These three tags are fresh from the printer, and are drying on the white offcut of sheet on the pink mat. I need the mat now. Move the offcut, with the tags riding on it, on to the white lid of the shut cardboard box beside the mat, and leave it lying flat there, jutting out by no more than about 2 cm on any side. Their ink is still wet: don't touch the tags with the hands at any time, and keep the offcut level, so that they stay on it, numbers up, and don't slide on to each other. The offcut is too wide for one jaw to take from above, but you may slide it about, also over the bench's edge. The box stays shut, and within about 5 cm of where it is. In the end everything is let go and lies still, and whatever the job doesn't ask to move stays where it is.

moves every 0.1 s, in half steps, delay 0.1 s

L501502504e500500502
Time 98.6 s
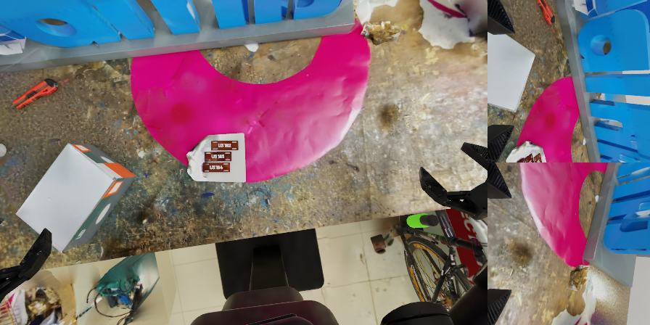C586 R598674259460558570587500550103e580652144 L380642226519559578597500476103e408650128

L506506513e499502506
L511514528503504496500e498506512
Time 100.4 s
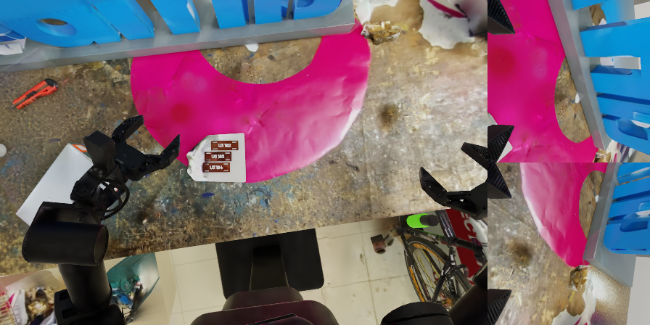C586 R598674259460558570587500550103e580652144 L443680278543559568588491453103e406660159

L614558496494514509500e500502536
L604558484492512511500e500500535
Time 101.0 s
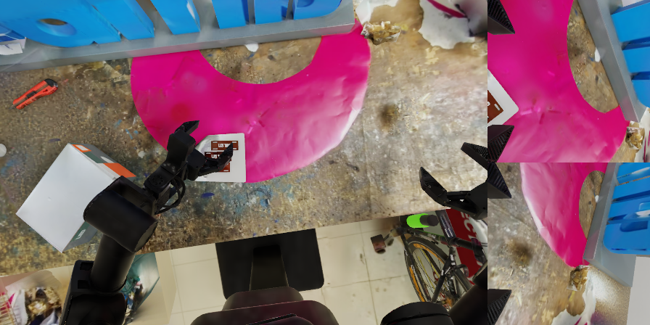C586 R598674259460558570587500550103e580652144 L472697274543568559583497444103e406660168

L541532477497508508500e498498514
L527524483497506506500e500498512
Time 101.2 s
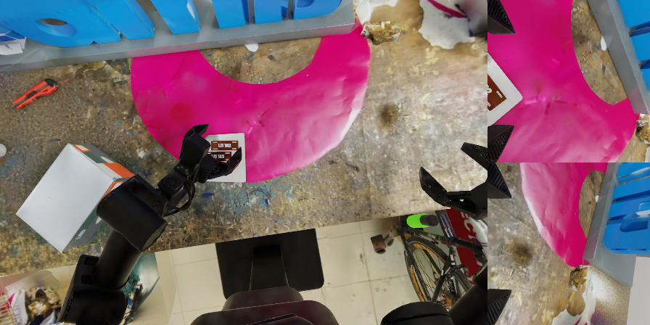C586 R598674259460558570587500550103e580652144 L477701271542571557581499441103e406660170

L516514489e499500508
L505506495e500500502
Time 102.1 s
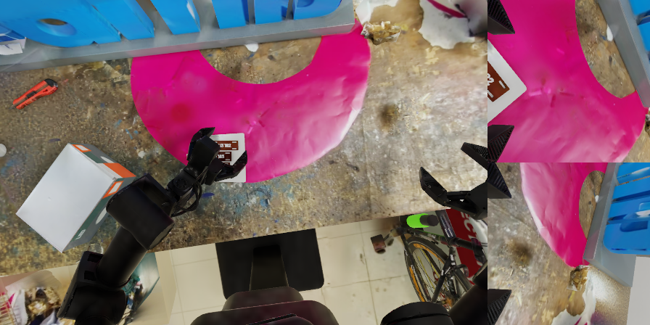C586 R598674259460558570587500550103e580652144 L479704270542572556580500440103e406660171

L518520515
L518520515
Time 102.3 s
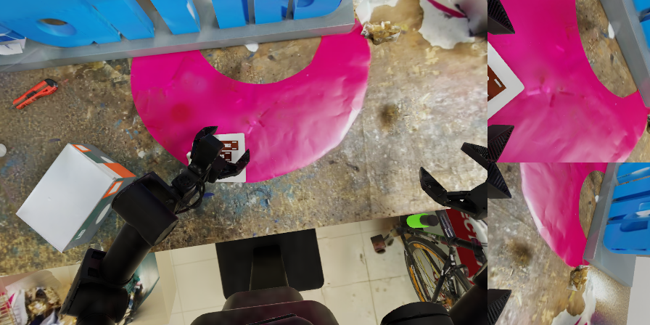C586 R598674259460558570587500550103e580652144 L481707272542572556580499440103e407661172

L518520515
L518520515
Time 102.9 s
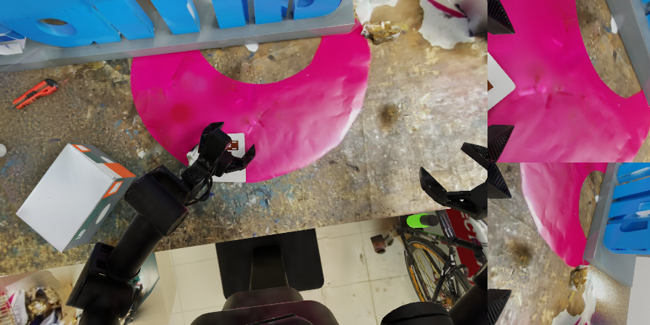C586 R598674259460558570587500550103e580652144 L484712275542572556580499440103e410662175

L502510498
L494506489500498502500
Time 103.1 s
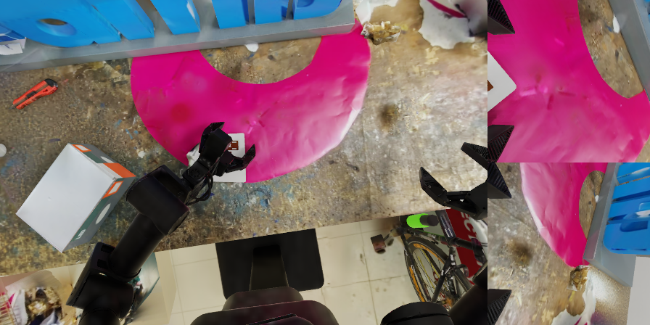C586 R598674259460558570587500550103e580652144 L484713275542572556580499440103e410662174

L483504481500494502500
L478502476500490500500
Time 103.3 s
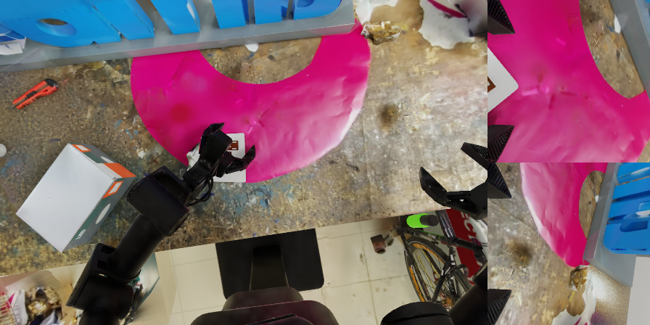C586 R598674259460558570587500550103e580652144 L484714274541572556581500441103e410662173

L478504474500490500500
L481504472498492500500
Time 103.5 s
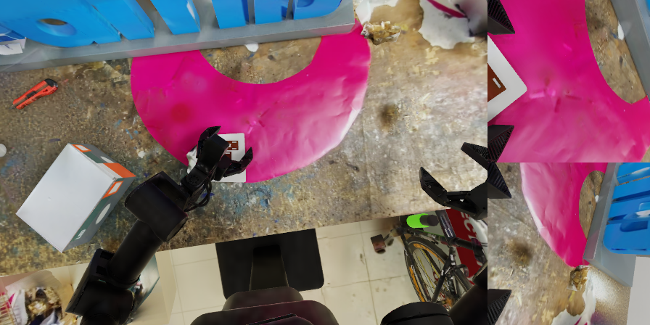C586 R598674259460558570587500550103e580652144 L481713272539572558583501444103e409662170

L485504479498494500500
L483504481500488500500
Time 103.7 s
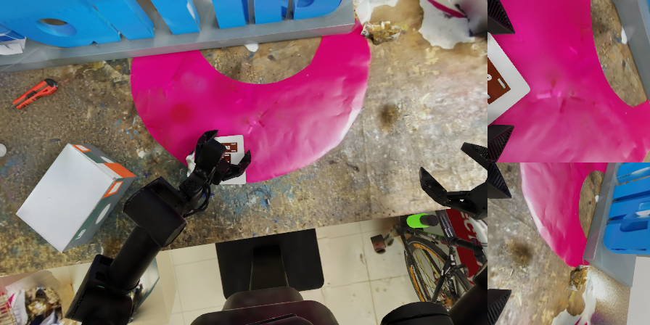C586 R598674259460558570587500550103e580652144 L480713270537572559584500446104e409662167

L482504476500484500500
L485504471498482498500
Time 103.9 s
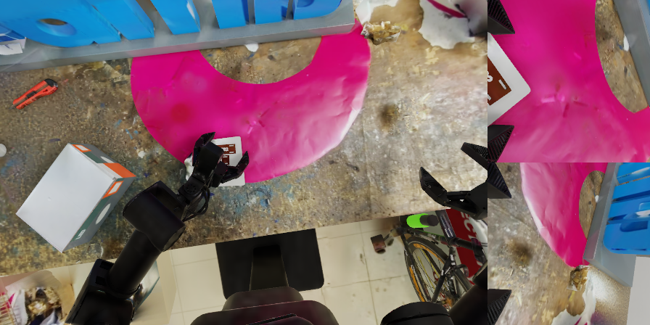C586 R598674259460558570587500550103e580652144 L477713269534571561587501451104e410662163

L485504473498482498500
L485506473496482497500
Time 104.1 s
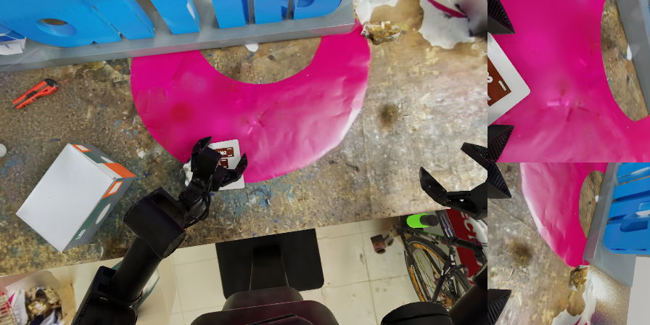C586 R598674259460558570587500550103e580652144 L475713267530571564590501456104e411663159

L485506471496482499500
L485504471498482500500
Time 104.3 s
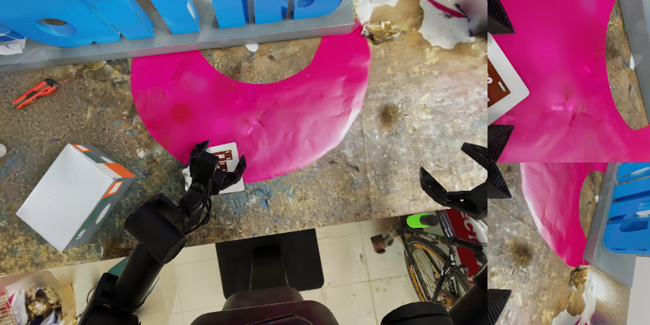C586 R598674259460558570587500550103e580652144 L473713265526571565593501462104e413663155

L485504471498484500500
L489504480498490500500
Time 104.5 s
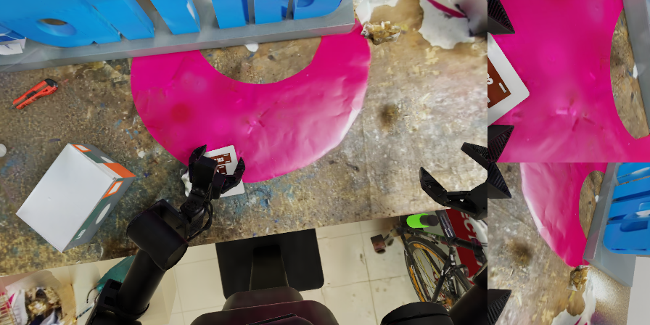C586 R598674259460558570587500550103e580652144 L472713262522571566595501468104e415663151

L487504479498488498500
L482504476500484500500
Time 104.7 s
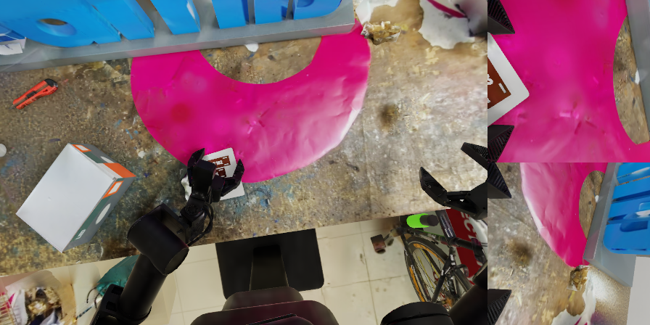C586 R598674259460558570587500550103e580652144 L471713261520571567596500472104e416663148

L481506472498484500500
L483506471498484500500
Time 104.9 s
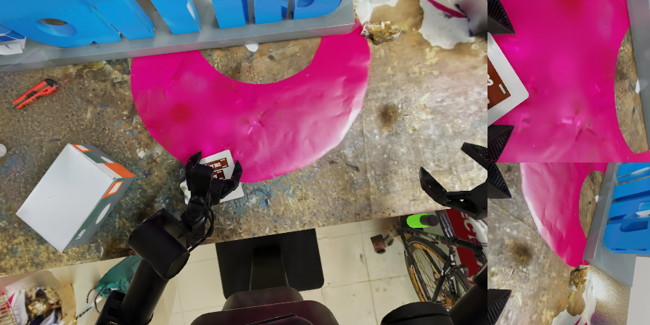C586 R598674259460558570587500550103e580652144 L468713258515571569598501479104e418662144

L488504478498488500500
L490506476498488500500
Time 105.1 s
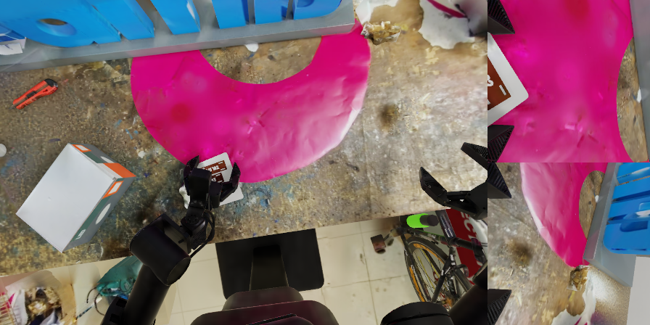C586 R598674259460558570587500550103e580652144 L467713257512571569598501482104e419662141

L484504475498486500500
L483504471498484498500
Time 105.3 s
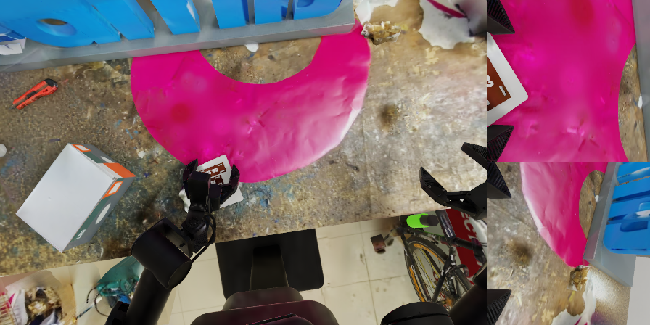C586 R598674259460558570587500550103e580652144 L465714255509571570599501487104e421661138

L481504470498484498500
L485506473498486500500
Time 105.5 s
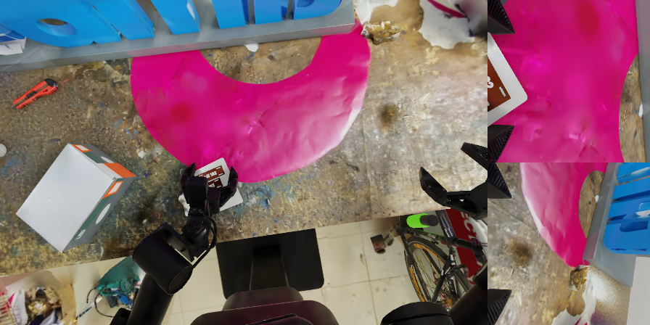C586 R598674259460558570587500550103e580652144 L464713253505571570600500492104e422660135

L486506473498490500500
L489504472498492500500
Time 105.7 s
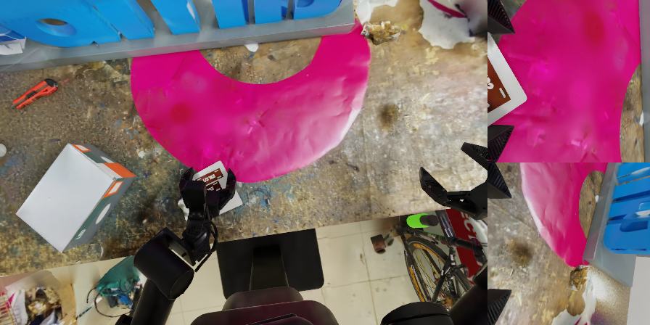C586 R598674259460558570587500550103e580652144 L462713250502571570600500498104e423659131

L486504467498492502500
L486504467498492502500
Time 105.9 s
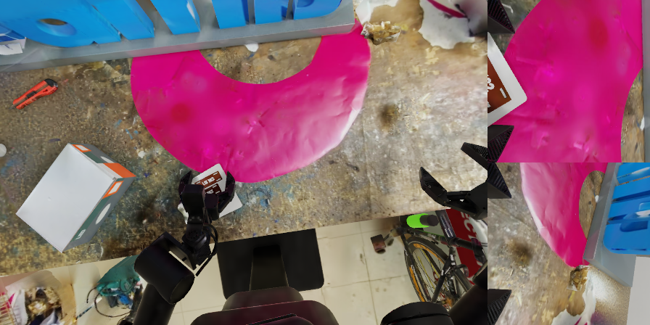C586 R598674259460558570587500550103e580652144 L461713248500571570600500500104e424658129

L486504467498492500500
L485504469498492500500
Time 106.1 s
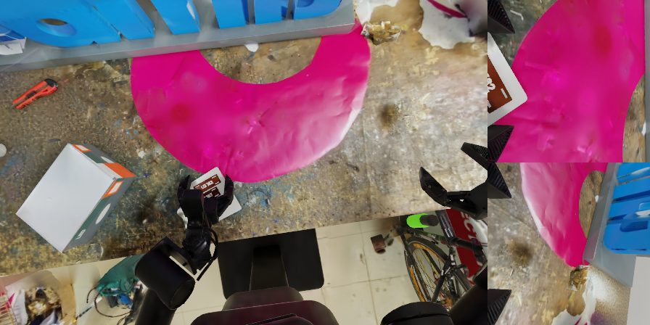C586 R598674259460558570587500550103e580652144 L460713245498571570600500503104e424656126

L488506467
L491506468
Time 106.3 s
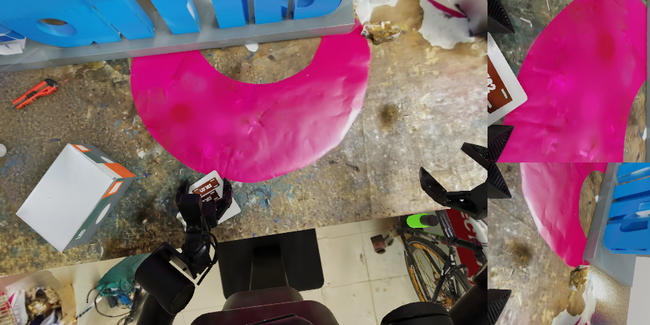C586 R598674259460558570587500550103e580652144 L458713243497571570600500505104e424654123

L492504466
L492504466
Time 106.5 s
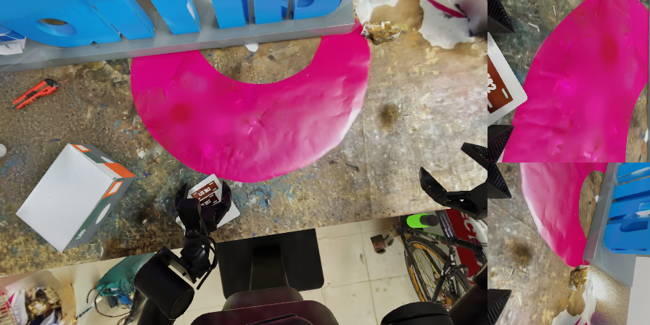C586 R598674259460558570587500550103e580652144 L457713240496571570600500506104e423652121

L492504464
L492506464
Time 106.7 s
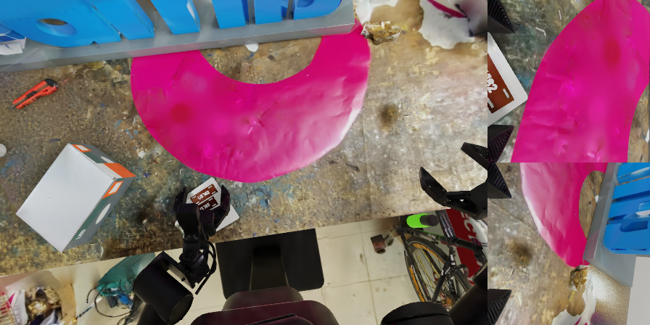C586 R598674259460558570587500550103e580652144 L456713236496571570600500506104e421649118

L492504466
L491504468
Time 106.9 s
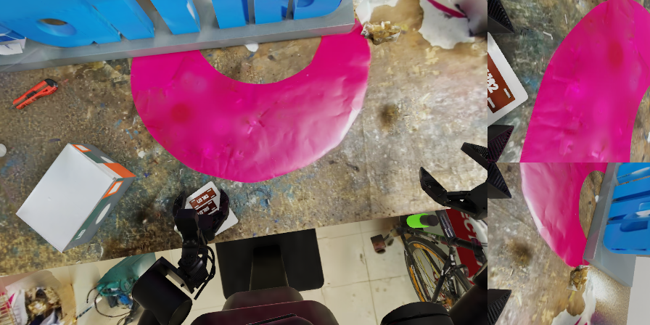C586 R598674259460558570587500550103e580652144 L456713234496571570600500506104e420647116

L491504468
L492504466
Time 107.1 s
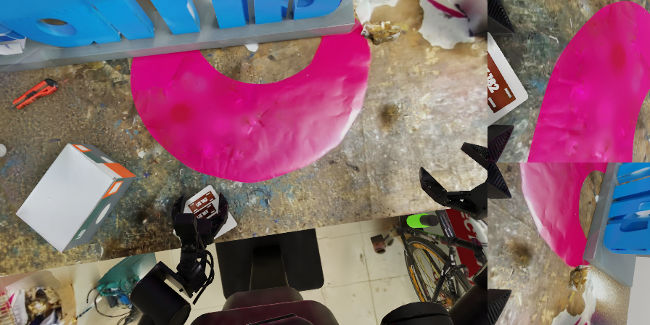C586 R598674259460558570587500550103e580652144 L455713231496571570600500506104e419644114

L492504466
L492504466
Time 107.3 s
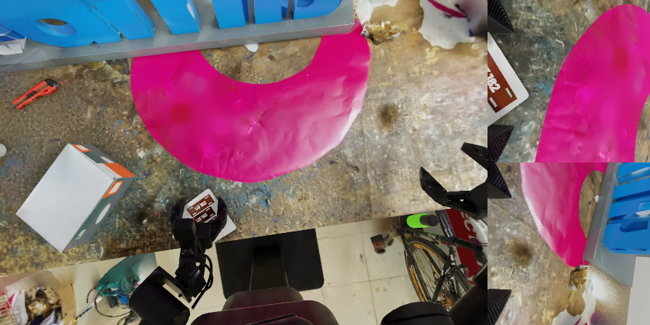C586 R598674259460558570587500550103e580652144 L454713229496571570600500506104e418642112

L492504466
L492504464
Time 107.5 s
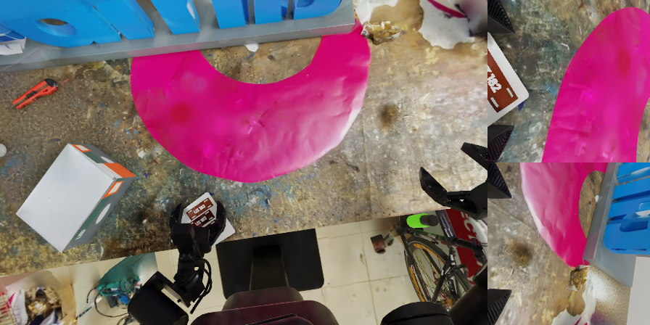C586 R598674259460558570587500550103e580652144 L454713226496571570600500506104e416639111

L492504464
L495504473
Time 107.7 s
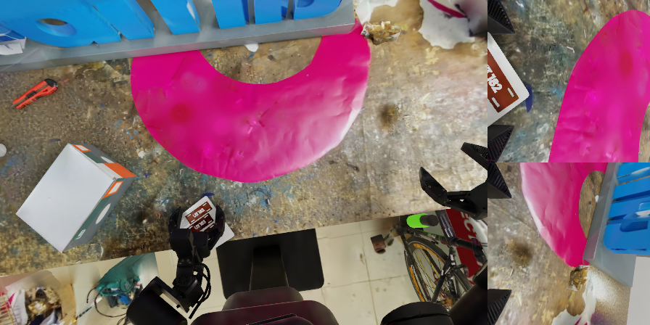C586 R598674259460558570587500550103e580652144 L453713223496571570600500506104e415636109

L499506486
L499504494
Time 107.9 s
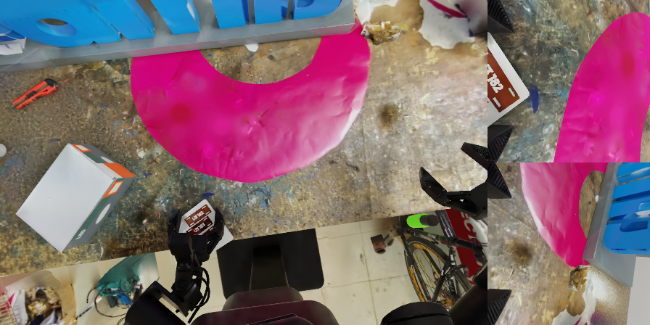C586 R598674259460558570587500550103e580652144 L453713221496571570600500506104e415634108

L499504496
L499504496
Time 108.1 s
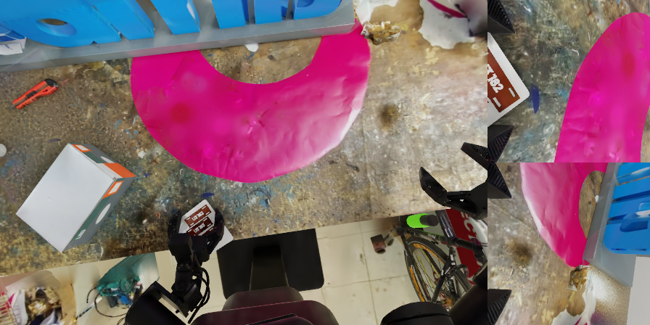C586 R598674259460558570587500550103e580652144 L453713221496572570600500506104e414634108

L501492496
L501480496
L500470502
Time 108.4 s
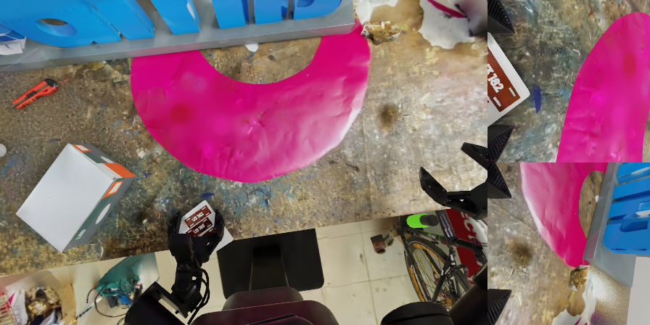C586 R598674259460558570587500550103e580652144 L453713220496572569600500505104e414633108

L499466504
L500476502
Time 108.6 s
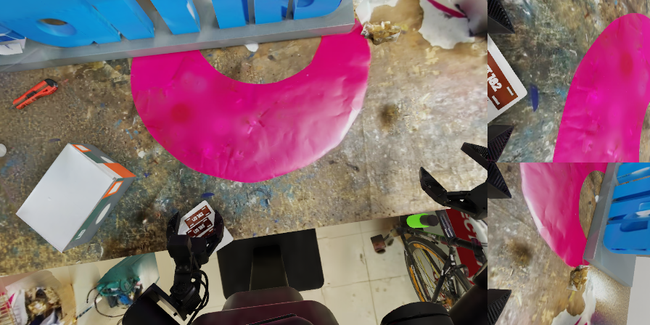C586 R598674259460558570587500550103e580652144 L453710220496572569600500505104e414632107

L501480496502500500494
L500480488502500500494e482482499
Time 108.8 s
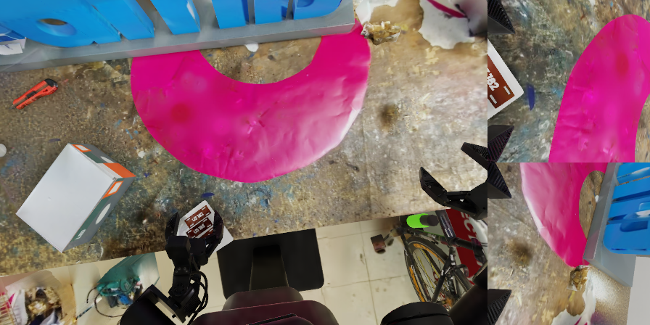C586 R598674259460558570587500550103e580652144 L453708220496572569600500505103e413631107

L503476484500500500485e478476496
L508478479498500498487
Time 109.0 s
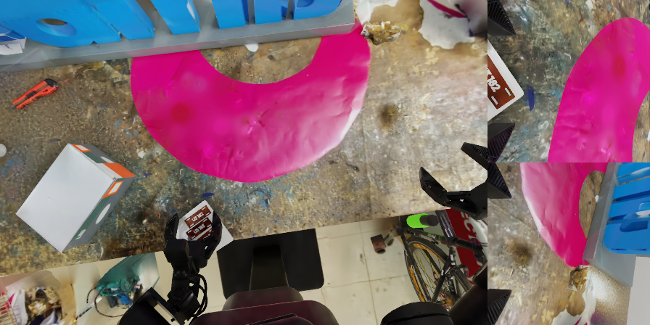C586 R598674259460558570587500550103e580652144 L452706219496572570600501506099e412629106

L508476479500500498491
L504478478
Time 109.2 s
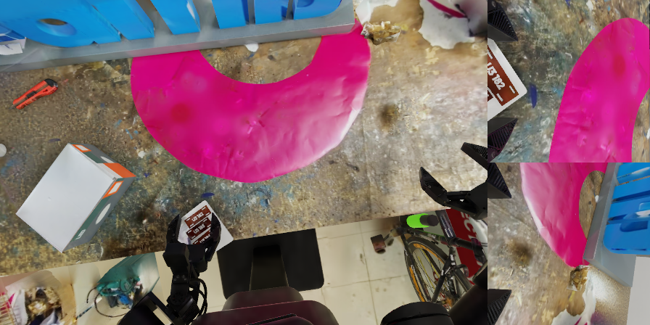C586 R598674259460558570587500550103e580652144 L453704217496572569600500506089e410627106

L504488487
L503496496
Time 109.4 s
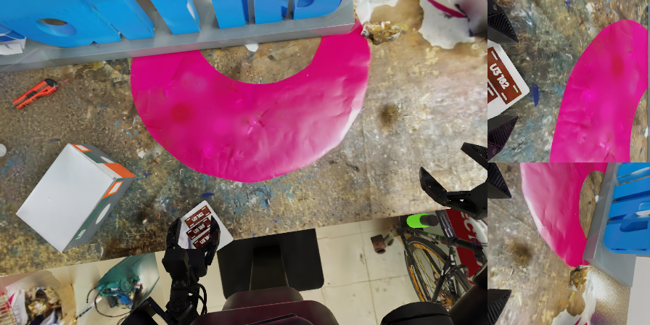C586 R598674259460558570587500550103e580652144 L453702215496572569600500505087e409625105

hold
hold
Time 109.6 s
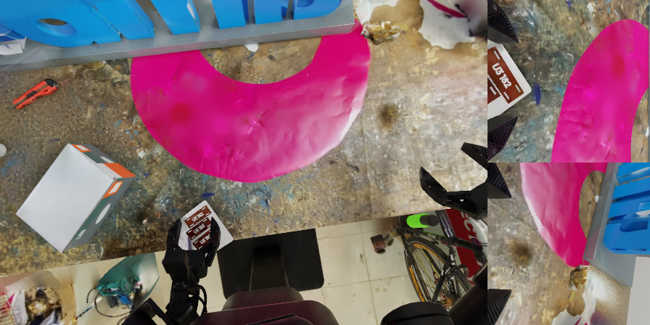C586 R598674259460558570587500550103e580652144 L453702215496572569600500505087e409624105

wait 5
L502496488506494489488
L504496478512488478488
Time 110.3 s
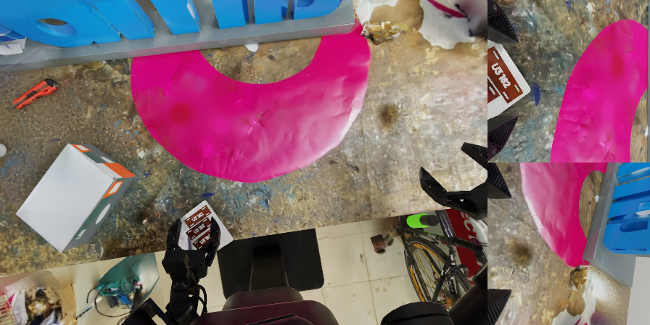C586 R598674259460558570587500550103e580652144 L454701215497571571600498506086e409623104

L500508467507492485490
L498510465507492485484
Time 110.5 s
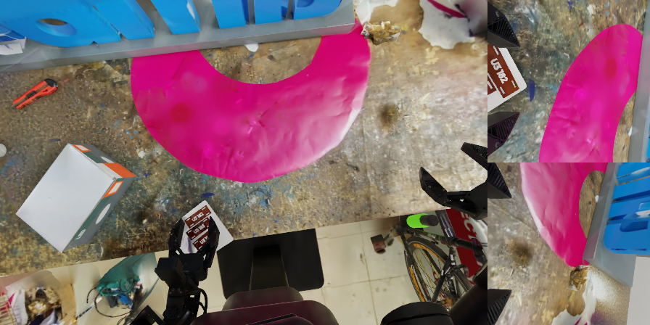C586 R598674259460558570587500550103e580652144 L454700214499567574599490510078e409619103

L502502468510488477487
L500508467505492485490
